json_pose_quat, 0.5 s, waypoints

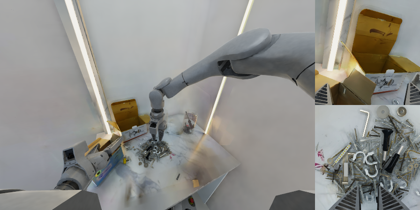R 324 25 74, 2 0 -100, 26 96 0, 28. L 211 268 188, 93 2 -37, 14 -94 30, 119. Base. Camera -119 24 603, 86 0 -51, 0 -100 0
{"right": {"position": [0.324, 0.025, 0.074], "rotation": [0.008, 0.132, 0.991, 0.000], "gripper": 0.028}, "left": {"position": [0.211, 0.268, 0.188], "rotation": [0.086, 0.815, 0.142, 0.555], "gripper": 0.119}, "base": [0.000, 0.000, 0.000]}

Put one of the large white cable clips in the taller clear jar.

{"right": {"position": [0.320, 0.037, 0.057], "rotation": [-0.002, 0.005, 1.000, -0.002], "gripper": 0.030}, "base": [0.000, 0.000, -0.001]}
